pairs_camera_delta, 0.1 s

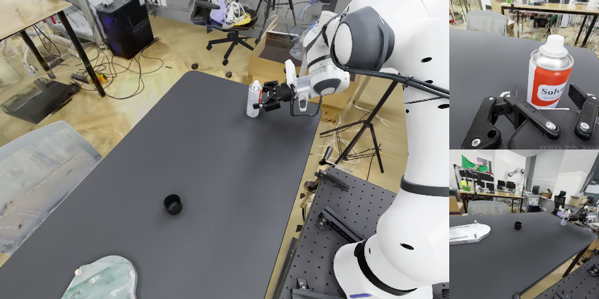R 116 -206 968, -94 14 32, 9 -79 61, 87. Camera 722, 0 -61 -79

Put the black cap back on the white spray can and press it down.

position x=+0 y=-3 z=-3 rotation rx=+0.1 ry=+0.2 rz=-0.1 grip=-1
